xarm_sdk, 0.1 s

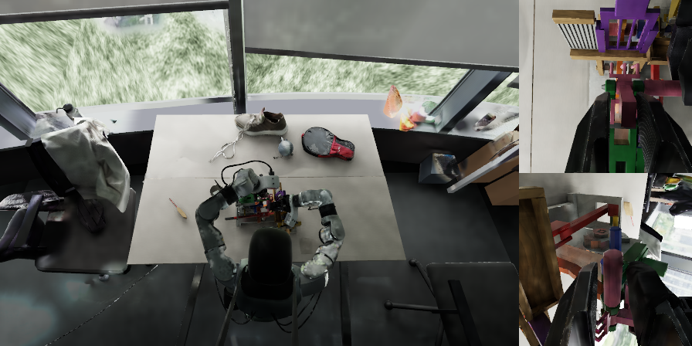R 278 -1 148, -12 86 -50, -8 49 87, 21. L 322 20 173, 6 -42 -90, -99 -12 -1, 18. Camera -92 37 1154, 46 1 -89, 7 -100 2
right.set_servo_cartesian([277.9, -1.5, 148.3, 119.8, 0.5, -171.6])
right.set_gripper_position(221)
left.set_servo_cartesian([322.2, 20.0, 173.0, -179.6, -25.3, -83.3])
left.set_gripper_position(183)

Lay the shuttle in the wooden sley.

right.set_servo_cartesian([276.0, -20.5, 158.9, 119.1, -0.3, -171.9])
right.set_gripper_position(214)
left.set_servo_cartesian([320.8, 29.7, 190.1, -179.7, -25.2, -83.3])
left.set_gripper_position(185)
